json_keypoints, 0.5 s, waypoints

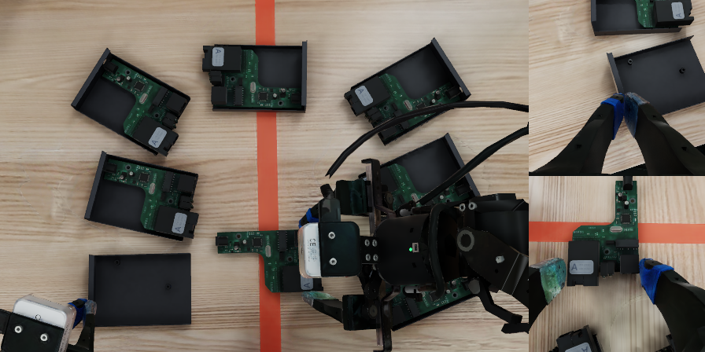R 187 -39 22, -3 69 -72, 100 3 -1, 59. L 146 165 36, 69 -21 -70, -29 -96 -1, 0. Camera 152 -7 705, 17 1 -99, -1 -100 -1
{"right": {"points": [190.7, -122.4, 108.0, 148.1, -40.4, 21.8, 226.7, -38.0, 21.2]}, "left": {"points": [63.1, 190.3, 119.6, 142.7, 155.9, 36.0, 148.6, 175.0, 36.1]}}

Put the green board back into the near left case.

{"right": {"points": [171.7, -75.1, 141.7, 141.6, 8.2, 55.2, 202.7, 8.8, 56.0]}, "left": {"points": [63.2, 190.3, 119.6, 142.7, 155.9, 36.0, 148.6, 175.0, 36.1]}}
